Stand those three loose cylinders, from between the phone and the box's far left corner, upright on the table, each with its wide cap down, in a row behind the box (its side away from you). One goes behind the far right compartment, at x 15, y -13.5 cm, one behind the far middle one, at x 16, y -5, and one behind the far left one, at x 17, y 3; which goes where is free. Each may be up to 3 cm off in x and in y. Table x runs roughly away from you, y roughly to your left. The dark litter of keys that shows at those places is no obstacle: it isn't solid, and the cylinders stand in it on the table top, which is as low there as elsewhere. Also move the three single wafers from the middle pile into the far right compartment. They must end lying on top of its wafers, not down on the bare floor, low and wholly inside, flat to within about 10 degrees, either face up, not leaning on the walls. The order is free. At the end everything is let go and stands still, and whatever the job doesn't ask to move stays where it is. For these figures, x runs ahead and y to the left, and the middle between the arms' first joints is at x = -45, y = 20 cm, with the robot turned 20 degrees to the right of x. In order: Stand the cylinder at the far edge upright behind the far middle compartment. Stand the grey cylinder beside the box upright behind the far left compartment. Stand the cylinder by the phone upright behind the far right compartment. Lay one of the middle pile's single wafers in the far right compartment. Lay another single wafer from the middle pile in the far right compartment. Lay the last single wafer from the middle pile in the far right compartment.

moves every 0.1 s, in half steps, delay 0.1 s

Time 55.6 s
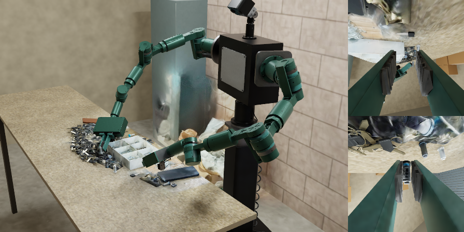C520 R413705681480561423595492469011e462615783 L472698631442558557430499429025e571630549

R458522574524488511500e490486516
R475512546512494507500e495492509
R491504518e499496504
hold
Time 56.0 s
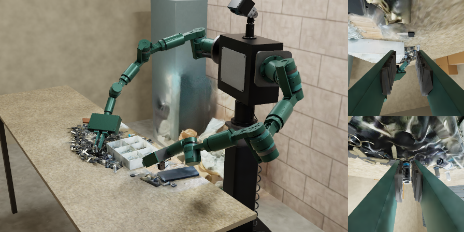C520 R407708692481568429597500474011e460613786 L472698631442558557430499429025e571630549

hold
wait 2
R502506501
R502512501
R502514501
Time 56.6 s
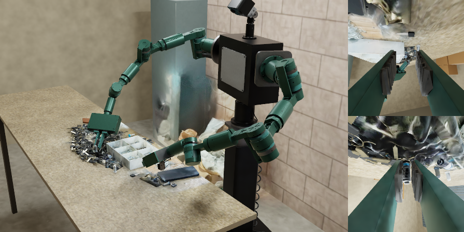C520 R407708692480568429596501474011e460614786 L472698631442558557430499429025e571630549

R501514503
R502512501
R502510501
R502510501
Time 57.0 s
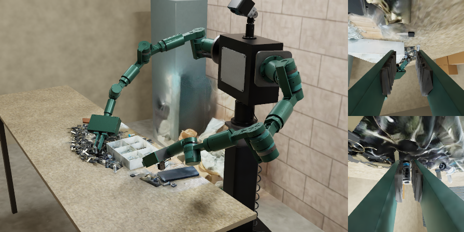C520 R407711692480567429596501474011e460615786 L472698631442558557430499429025e571630549

R502510501
R502508501
R502508501
R502506501
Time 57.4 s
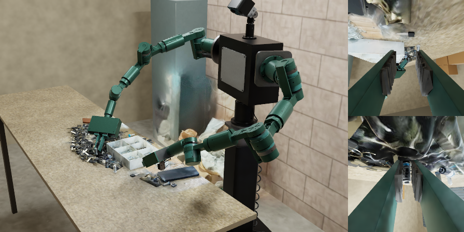C520 R407712692480567429596500474011e461617786 L472698631442558557430499429025e571630549

R502506501
R500506500
R500506500
R503506499
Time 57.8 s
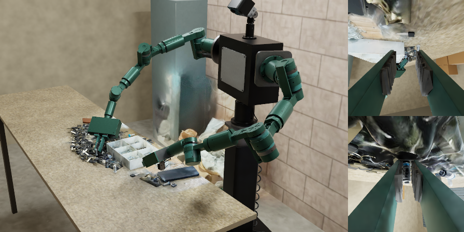C520 R407714693480567429596500474011e461618786 L472698631442558557430499429025e571630549

R503506499
R500504500
R500504500
R502506501
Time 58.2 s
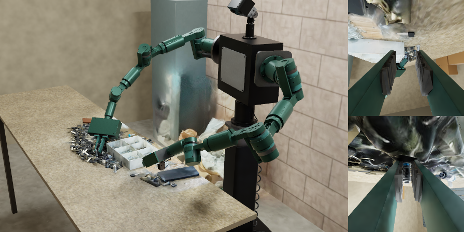C520 R407714692480567429596500474011e461619785 L472698631442558557430499429025e571630549

R500506500
R500506500
R502504501
hold
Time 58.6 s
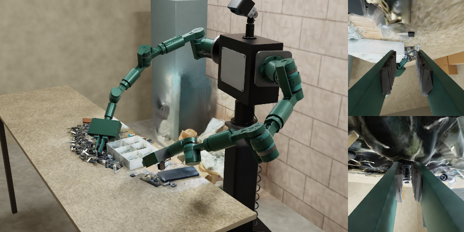C520 R407715693480567429596500474011e462620785 L472698631442558557430499429025e571630549

hold
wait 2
R501500498500500500515
R501500498500500500515
R499500502500500500509
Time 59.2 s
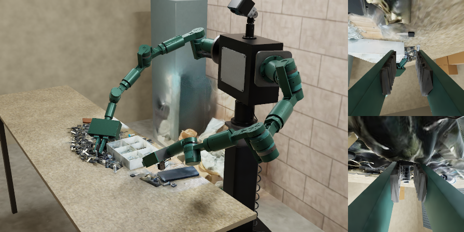C520 R407715692480567429596500474021e462620785 L472698631442558557430499429026e571630549

R500500500
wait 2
R500488500
R499478502
R497472501
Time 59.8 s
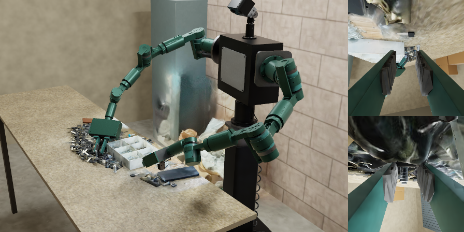C520 R408715693481568429597500474026e461619785 L472698631442558557430499429026e571630549

R497470501
R500478500
R497478503
R497474508
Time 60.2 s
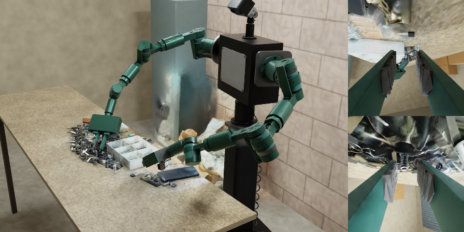C520 R408710693481568429597500474026e460613787 L472698631442558557430499429026e571630549

R497472508
R495472507
R496476505
R499488504
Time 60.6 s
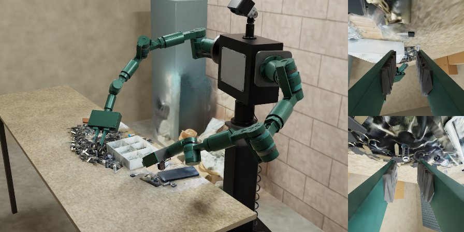C520 R408704694481568429597500474026e458608789 L472698631442558557430499429026e571630549

hold
hold
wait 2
R508498495502496501500e502498494
R532496482506482507500e504494489
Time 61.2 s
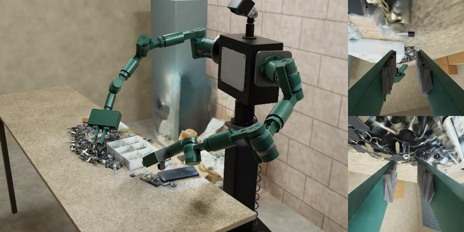C520 R407703695481568429597501474026e458607789 L472698631442558557430499429026e571630549

R565494468508464512500e506488483
R598492459513446517500e509482476
R621490459515434523500e513474471
R639488464517422530500e517470466
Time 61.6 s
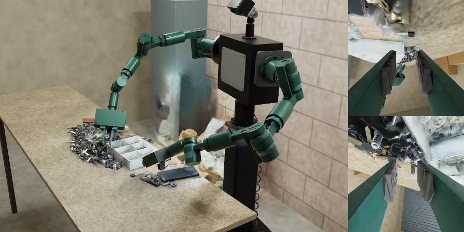C520 R423702688495572431599512505026e460604786 L472698631442558557430499429026e571630549

R649488476517410534500e520466463
R650488491518402537500e523464460
R645488506520398539500e526462458
R630486522519396541500e530460460
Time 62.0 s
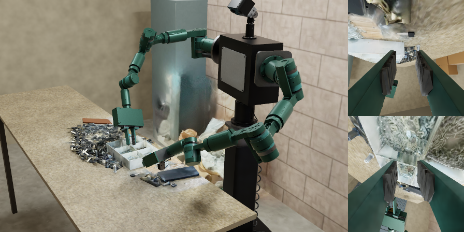C520 R458700685519584450559531575026e465596777 L472698631442558557430499429026e571630549

R608486536517394540500e532458460
R586484544517396540500e533460463
R566482546517402540500e533460468
R545480544516408538500e533464469
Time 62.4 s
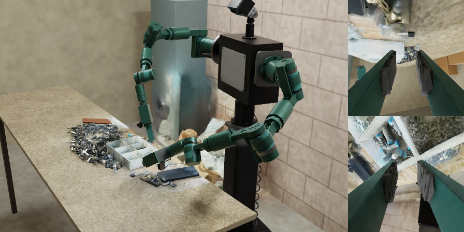C520 R478697694520596479480525595026e471588769 L472698631442558557430499429026e571630549

R527478542515418533500e531468473
R515478535515430529500e528472476
R506480525514442524500e525480479
R502484518511458517500e519486484
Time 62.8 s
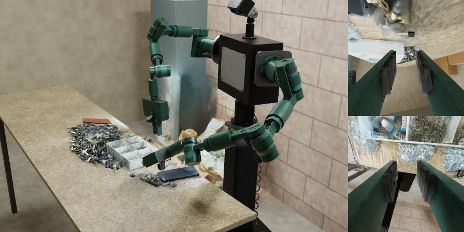C520 R482693701507600495434508575026e476582765 L472698631442558557430499429026e571630549

R501490509505478510500e512490492
R499496502502492505500e503496497
hold
hold
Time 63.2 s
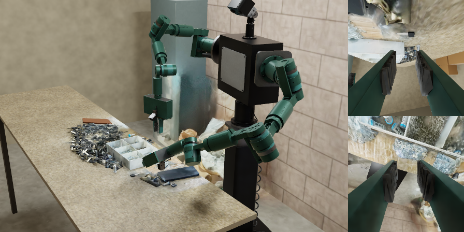C520 R482692703500600500423500564026e478580763 L472698631442558557430499429026e571630549

hold
hold
R498512499500500500495
R496524499500500500495
R496528499500500500493
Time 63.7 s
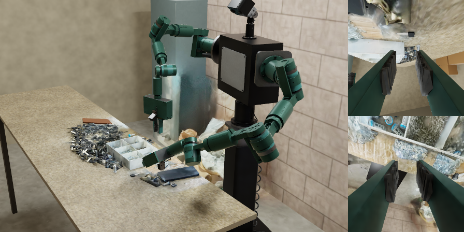C520 R482693703500600500423500564023e478581763 L472698631442558557430499429026e571630549

R496528499500500500495
R496528499e489534500
R496528499e489536502
R494530498
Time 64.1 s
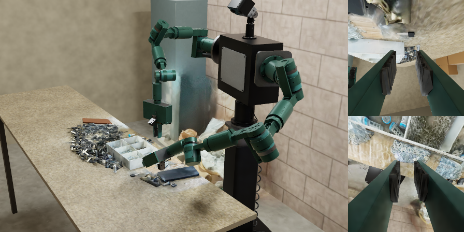C520 R481699702500600499423500564018e477587762 L472698631442558557430499429026e571630549

R496526499
R496524499
R497524497
R496524499
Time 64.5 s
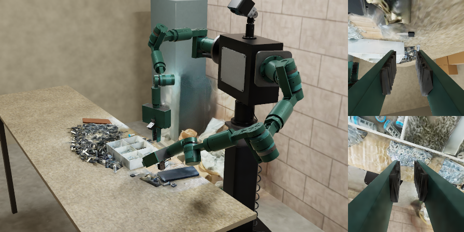C520 R480704702500600500423500564018e477592762 L472698631442558557430499429026e571630549

R498522499e492530504
R498520499e492530504
R498518499
R496516499
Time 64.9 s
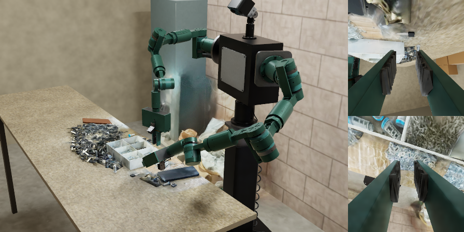C520 R480708701500600499423500564018e476597761 L472698631442558557430499429026e571630549

R498514499
R500514500
R498512499
R498510499
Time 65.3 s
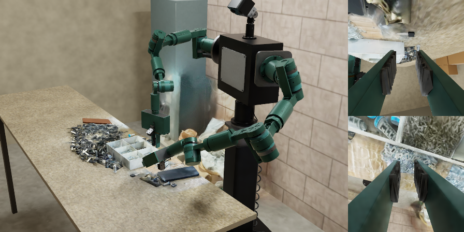C520 R479711701500600500423500564018e476599761 L472698631442558557430499429026e571630549

R498508499e493520506
R500508500e493522506
R500510500
R498508499
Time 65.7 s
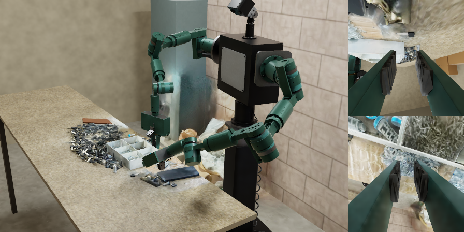C520 R479713701500600499423500564018e475602762 L472698631442558557430499429026e571630549

R498506499
hold
R500504500
R500504500
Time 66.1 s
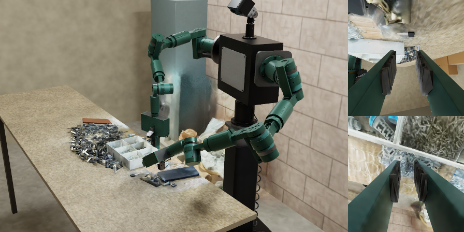C520 R478714701500600500423500564018e475604762 L472698631442558557430499429026e571630549

R500504500e495514507
R500504500e495516507
R500506500
R500506500
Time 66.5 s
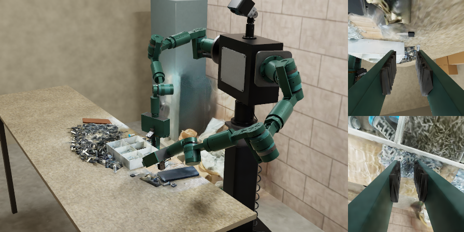C520 R479715701500600500423500564018e475606762 L472698631442558557430499429026e571630549

R500506500
R500506500
R498504499
R498504499
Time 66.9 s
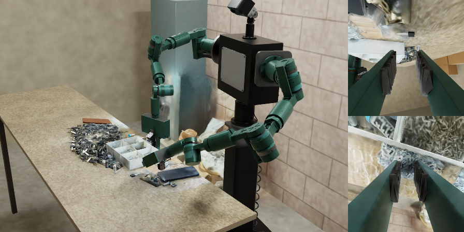C520 R479716701500600500423500564018e475607762 L472698631442558557430499429026e571630549

hold
Re495512507
Re495510507
hold
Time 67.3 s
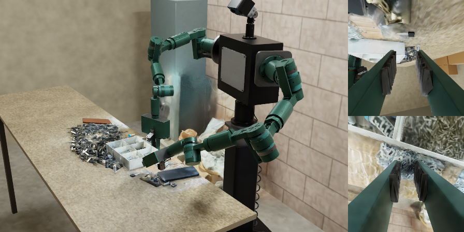C520 R479716701500600500423500564018e475608762 L472698631442558557430499429026e571630549

hold
hold
hold
hold
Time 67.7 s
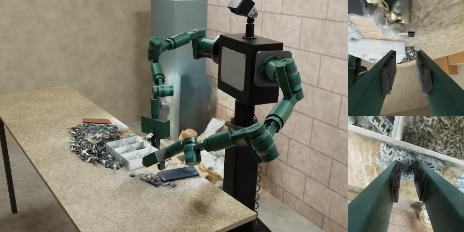C520 R479716701500600500423500564018e475608762 L472698631442558557430499429026e571630549

hold
R499502502
hold
R500502500500500500489
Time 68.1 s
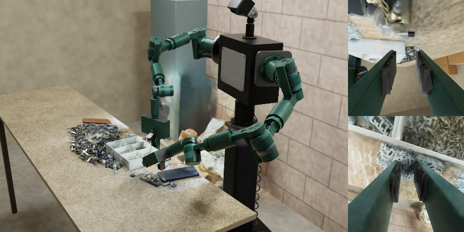C520 R479716701500600500423500564018e475608763 L472698631442558557430499429026e571630549

R500502500500500500489
hold
hold
hold
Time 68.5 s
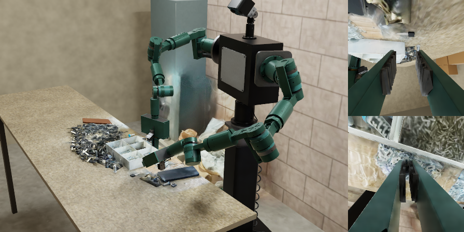C520 R478717701500600500423500564006e475608763 L472698631442558557430499429026e571630549

hold
R504488501500500500508
R506476502
R507472505
R503472503
R501472503
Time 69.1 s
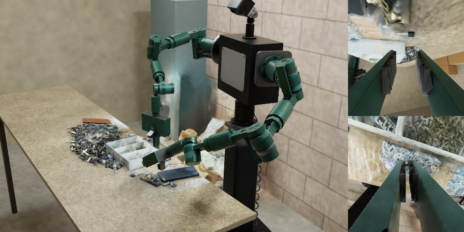C520 R479713702500600500423500564006e474605763 L472698631442558557430499429026e571630549

R500470500
R500470500e492490510
R502470501e491490512
R501472503
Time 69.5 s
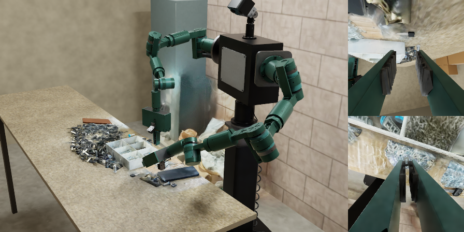C520 R480706702500600500423500564006e473602765 L472698631442558557430499429026e571630549

R499474502
R499486502
R500496500
hold
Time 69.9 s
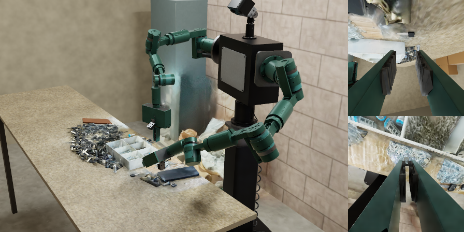C520 R480703702500600500423500564006e472600766 L472698631442558557430499429026e571630549

hold
R483496489496504500500e497506503
R433488462489512502500e492518510
R374482449483522506500e487534517
R331484466481532510500e484542522
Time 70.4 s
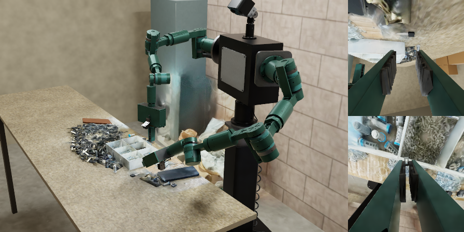C520 R466700695497600491428504570006e471603768 L472698631442558557430499429026e571630549

R320496504486536510500e482542525
R345506534493532508500e485536522
R401508536498520506500e493524514
R462506516501508503500e499510504
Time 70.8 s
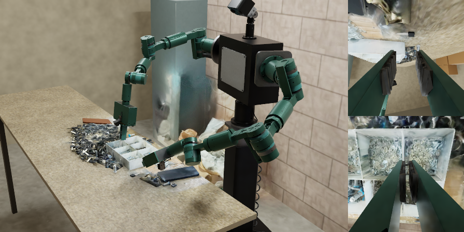C520 R436699698489598486444505583006e468609771 L472698631442558557430499429026e571630549

R495502502
hold
hold
hold
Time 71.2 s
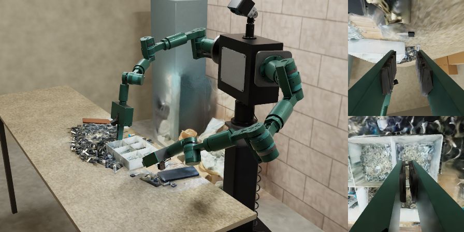C520 R434700699488598487445504584006e468611772 L472698631442558557430499429026e571630549

R500512500
R497524501
R499528502
R500528500
R500526500
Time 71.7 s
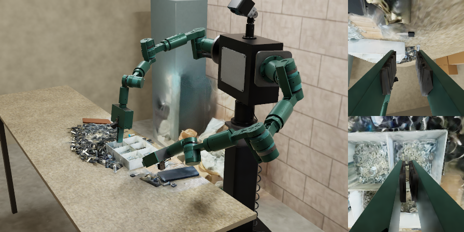C520 R434704699488598487446504584006e469613771 L472698631442558557430499429026e571630549

R500528500
R500528500
R502524501
R500520500
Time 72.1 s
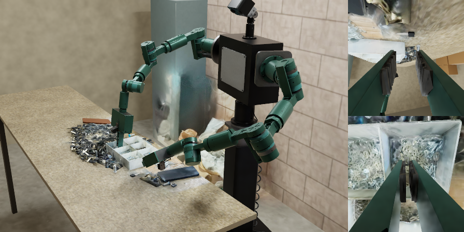C520 R434710699488598487446504584006e470616770 L472698631442558557430499429026e571630549

R500518500
R503512499
R501508498
R500504500500500500514
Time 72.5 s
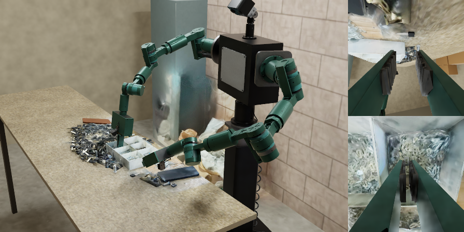C520 R434713699488598487446504584006e471618769 L472698631442558557430499429026e571630549

R500502500498500499511
R500500500498500499505
hold
hold
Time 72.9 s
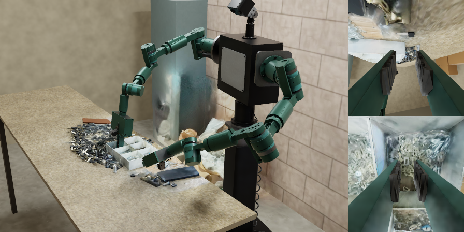C520 R434714699488598487446505584017e471618769 L472698631442558557430499429026e571630549

hold
R502488501
R503476503
R502478505
R500476504
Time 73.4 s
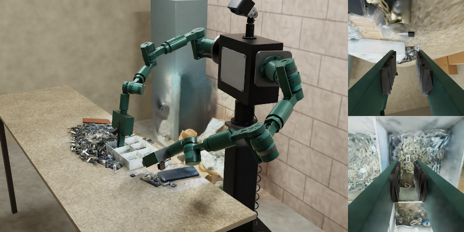C520 R434711700488598486446505584017e469617771 L472698631442558557430499429026e571630549

R501472503
R501470503
R503472503
R502472505
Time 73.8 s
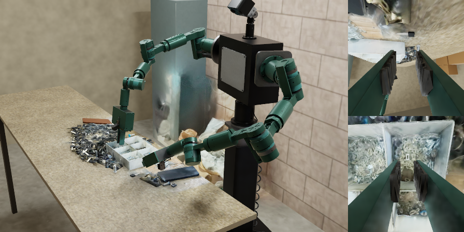C520 R435706700488598486446505584017e468614773 L472698631442558557430499429026e571630549

R501484503
R500496500
R500500500
hold
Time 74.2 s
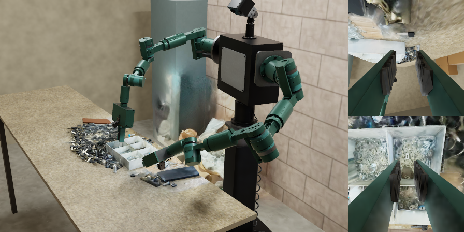C520 R435703700488598486446505584017e467612774 L472698631442558557430499429026e571630549

R507500498501502498500e504500495
R526500493501504496500e505500491
R552498485502510494500e509498486
R576498479503514492500e511498483
R593498479503516491500e514500480
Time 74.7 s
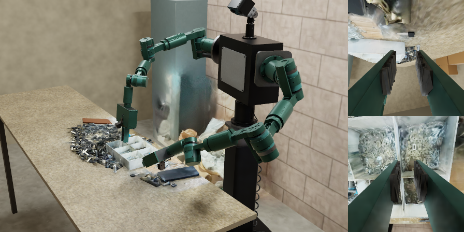C520 R443703699491599488451506587017e468612772 L472698631442558557430499429026e571630549

R604498483504518489500e514500480
R609498487506520489500e516498478
R607496493507520492500e517498476
R603494499508518495500e516498478
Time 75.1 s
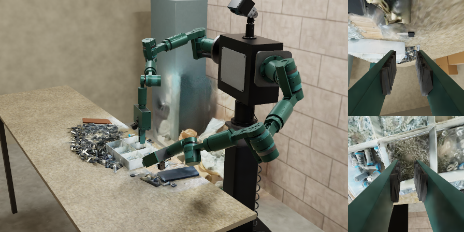C520 R465703695497600493466506594017e471612768 L472698631442558557430499429026e571630549

R590494503508516495500e516498480
R575494504506514496500e514498484
R556496506505512498500e510500489
R532498505504506500500e507500492
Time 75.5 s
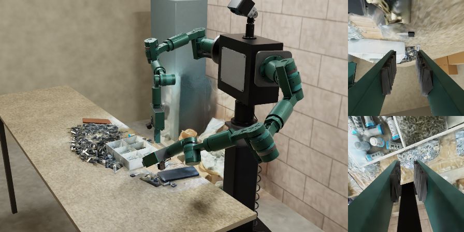C520 R482701696500600498478502597017e474612764 L472698631442558557430499429026e571630549

R514500503e503500497
hold
hold
hold
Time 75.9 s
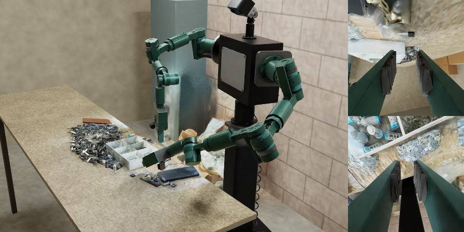C520 R485701696500600500479500598017e475612763 L472698631442558557430499429026e571630549

hold
R496510499
R493522495
R493526495
R495524496500498500500
R494522498
